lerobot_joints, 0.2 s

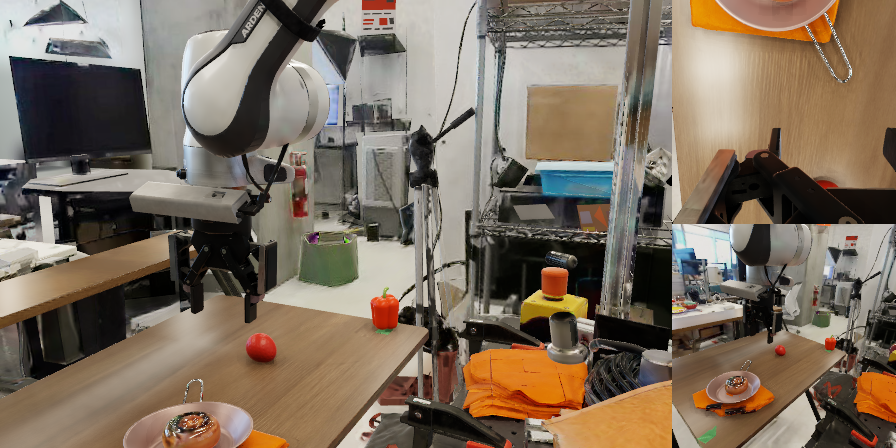R joints 27 36 -20 -110 17 144 81, 627 89 122, 3 0 -100, 99 10 3, 76. Camera 160 694 398, 44 -87 -20, -89 -45 0
{"j1.pos": 27.4, "j2.pos": 35.8, "j3.pos": -19.9, "j4.pos": -109.5, "j5.pos": 16.9, "j6.pos": 144.0, "j7.pos": 81.4, "grip.pos": 86}

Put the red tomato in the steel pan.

{"j1.pos": 23.1, "j2.pos": 35.7, "j3.pos": -20.3, "j4.pos": -107.6, "j5.pos": 16.0, "j6.pos": 140.3, "j7.pos": 76.0, "grip.pos": 85}
